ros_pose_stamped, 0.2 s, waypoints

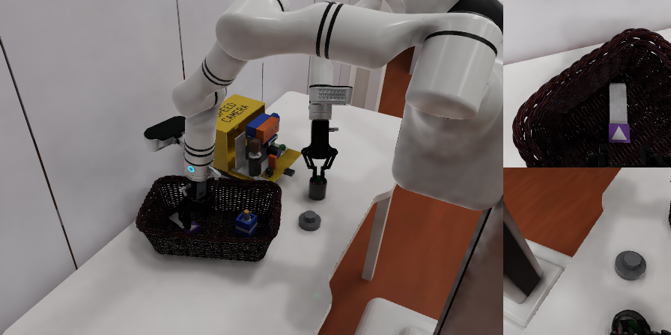R 267 -77 64, -27 51 -82, 88 48 0, 12. L 434 210 65, 16 -4 -99, -23 -97 0, 44. Camera -50 783 731, 42 -70 -58, -86 -51 0
right_pose: {position: {x: 0.2666, y: -0.0773, z: 0.0635}, orientation: {x: -0.487, y: -0.820, z: -0.156, w: 0.257}}
right_gripper: {position: 0.0121}
left_pose: {position: {x: 0.4344, y: 0.2101, z: 0.0652}, orientation: {x: 0.990, y: -0.116, z: 0.082, w: 0.011}}
left_gripper: {position: 0.0441}

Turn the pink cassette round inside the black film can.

right_pose: {position: {x: 0.2645, y: -0.0723, z: 0.0635}, orientation: {x: -0.478, y: -0.825, z: -0.150, w: 0.262}}
right_gripper: {position: 0.0271}
left_pose: {position: {x: 0.4343, y: 0.2098, z: 0.0652}, orientation: {x: 0.990, y: -0.116, z: 0.082, w: 0.010}}
